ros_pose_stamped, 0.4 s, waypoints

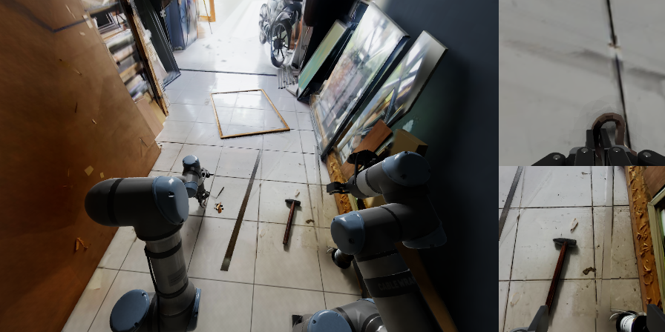R 377 -359 424, 46 0 -89, -1 -100 -1, 88. L 555 260 29, 0 0 -100, -15 -99 0, 9. Camera -80 -44 986, 70 4 -71, 9 -100 3
right_pose: {position: {x: 0.3774, y: -0.3591, z: 0.4242}, orientation: {x: -0.972, y: 0.005, z: -0.234, w: 0.003}}
right_gripper: {position: 0.0876}
left_pose: {position: {x: 0.5551, y: 0.2596, z: 0.0292}, orientation: {x: 0.997, y: -0.074, z: 0.000, w: 0.001}}
left_gripper: {position: 0.0094}

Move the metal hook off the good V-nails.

left_pose: {position: {x: 0.5541, y: 0.2632, z: 0.0188}, orientation: {x: 0.997, y: -0.074, z: 0.000, w: 0.001}}
left_gripper: {position: 0.0199}
